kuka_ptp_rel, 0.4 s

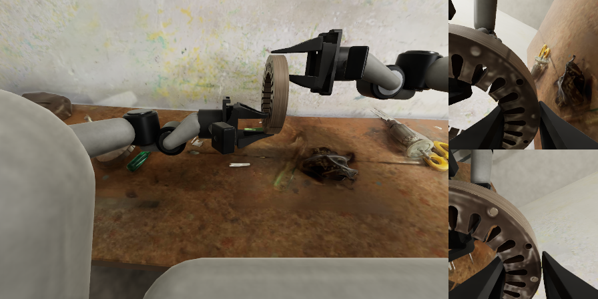R joints -69 57 -72 -93 9 -65 -7, 444 -34 259, 0 100 1, 43 -1 90, 34. L joints -43 58 -59 -114 -12 -46 -4, 399 -26 157, 1 -100 -3, -43 2 -90, 31. Torso joints 480. Base. Camera 64 58 434, 70 0 -72, 0 -100 0

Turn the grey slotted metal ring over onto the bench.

R: PTP_REL {A1 -0.35, A2 -0.09, A3 0.76, A4 0.11, A5 0.33, A6 -0.41, A7 0.32}
R: GRIP(65.7)
L: PTP_REL {A1 0.60, A2 0.59, A3 -0.84, A4 0.30, A5 -0.47, A6 0.21, A7 -1.04}
L: GRIP(0.0)
